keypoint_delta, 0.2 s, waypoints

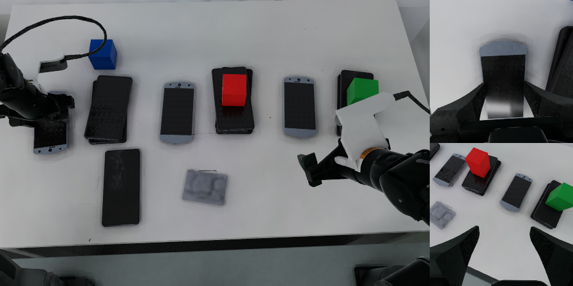R 204 613 247, -22 83 52, 92 -1 39, 93. L -349 706 359, -2 99 12, 99 0 16, 69. Camera 728, 1 92 40, 100 -1 0

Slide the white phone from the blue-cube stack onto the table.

R500500500495499499504500502 L499505501495499502504499504
